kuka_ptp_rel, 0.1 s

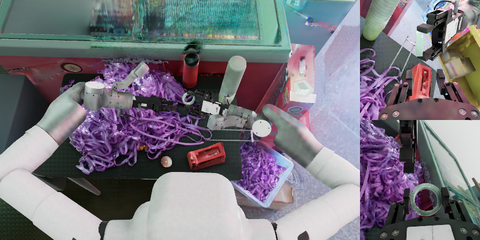R joints 64 60 -80 -107 21 -17 11, 452 -18 251, 39 91 -12, 61 -16 77, 43. L joints -83 58 92 -94 -99 32 -42, 435 52 247, 7 -95 -32, -77 -26 58, 34. Camera -18 34 1106, 42 -2 -91, 0 -100 2

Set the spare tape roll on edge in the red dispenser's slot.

R: GRIP(32.9)
L: PTP_REL {A1 -0.38, A2 -0.62, A3 -0.20, A4 0.71, A5 -0.33, A6 0.61, A7 -0.02}
L: GRIP(35.0)
